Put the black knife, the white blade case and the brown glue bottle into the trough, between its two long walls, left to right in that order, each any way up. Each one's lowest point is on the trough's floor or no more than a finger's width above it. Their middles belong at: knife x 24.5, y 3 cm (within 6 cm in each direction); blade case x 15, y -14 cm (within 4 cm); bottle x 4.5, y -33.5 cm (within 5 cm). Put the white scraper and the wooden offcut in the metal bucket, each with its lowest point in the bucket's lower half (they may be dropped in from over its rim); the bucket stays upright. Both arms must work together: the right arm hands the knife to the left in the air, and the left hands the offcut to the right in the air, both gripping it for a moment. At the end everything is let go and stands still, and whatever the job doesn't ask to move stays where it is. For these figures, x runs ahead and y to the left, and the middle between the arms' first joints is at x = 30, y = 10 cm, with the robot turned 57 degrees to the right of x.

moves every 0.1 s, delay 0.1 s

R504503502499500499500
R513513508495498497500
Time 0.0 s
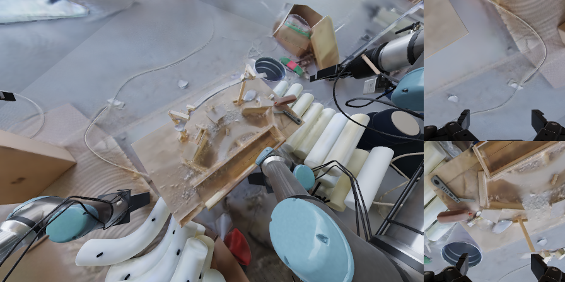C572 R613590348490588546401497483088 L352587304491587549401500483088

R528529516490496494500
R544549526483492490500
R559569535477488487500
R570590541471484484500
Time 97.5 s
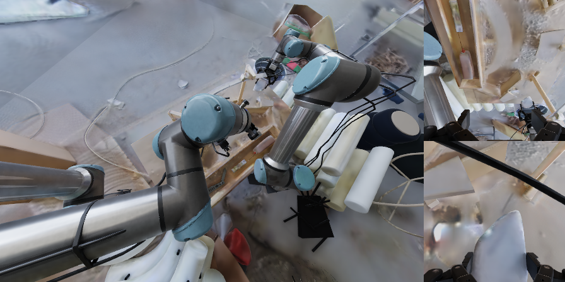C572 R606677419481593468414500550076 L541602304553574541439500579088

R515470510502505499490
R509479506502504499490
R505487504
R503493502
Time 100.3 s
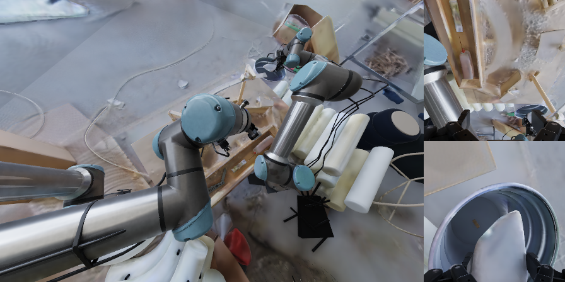C572 R642682477502593535480466592076 L541602304553574541439500579088

R511503512506507500490
R506503506503504500490
R503503503
R502504501
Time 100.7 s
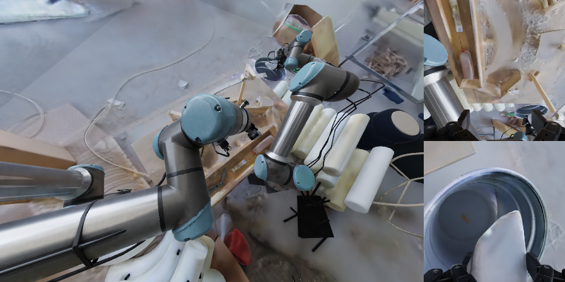C572 R646682481505591542487459590076 L541602304553574541439500579088

R501504500
R501503500
R500502500
hold
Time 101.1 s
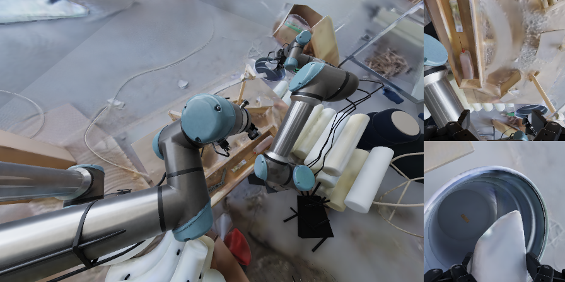C572 R646682481505591542488459590076 L541602304553574541439500579088

hold
hold
hold
R499500499500500500514
R499499500500500500512
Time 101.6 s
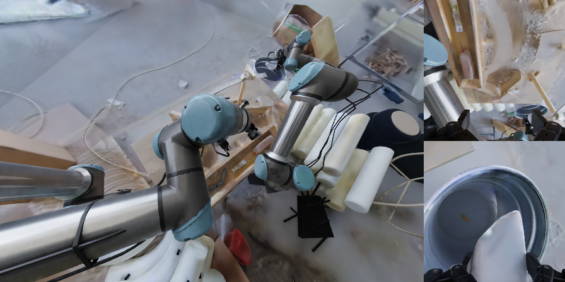C572 R646683481506591542488459590076 L541602304553574541439500579088

R499499500500500500512
R500499500500500500512
R499490492500500500509
R497482484
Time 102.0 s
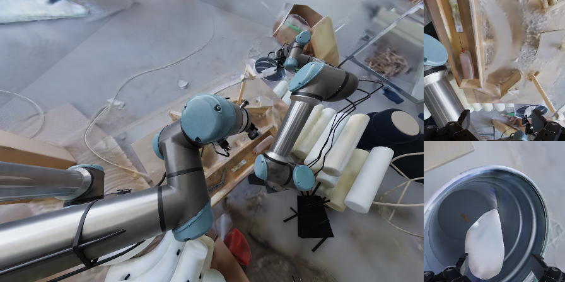C572 R646683481506591542488459590088 L541602304553574541439500579088

R496467471
R495455462
R495447455
R495443451
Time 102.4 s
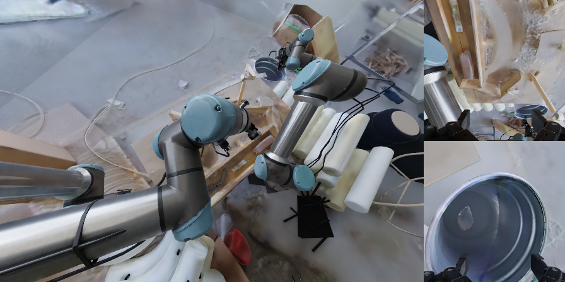C572 R645676475506591541488459591088 L541602304553574541439500579088

R495448455
R496455461
R497469472
R498480482
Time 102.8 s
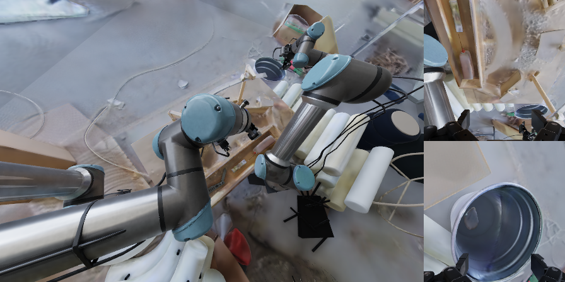C572 R644664465506591542488459591088 L541602304553574541439500579088

R499489490
R500494495
R501497498
hold
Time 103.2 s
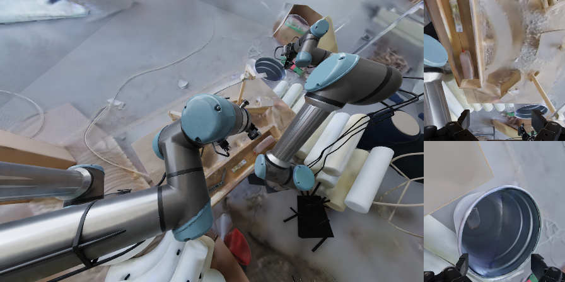C572 R643660461506591542488459591088 L541602304553574541439500579088

hold
hold
hold
hold
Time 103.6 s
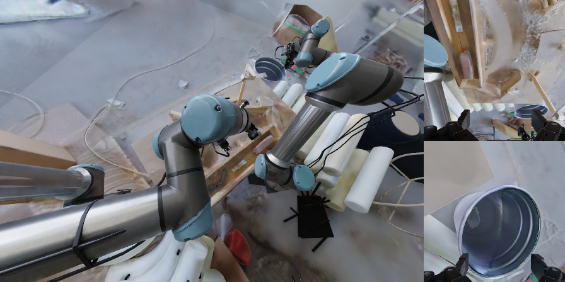C572 R644660461506591542488459590088 L541602304553574541439500579088

hold
hold
hold
hold
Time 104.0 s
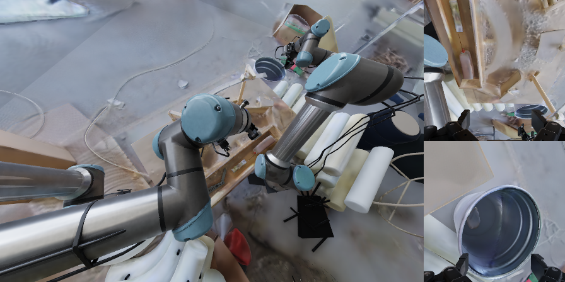C572 R644660461506591542488459590088 L541602304553574541439500579088

hold
hold
hold
hold
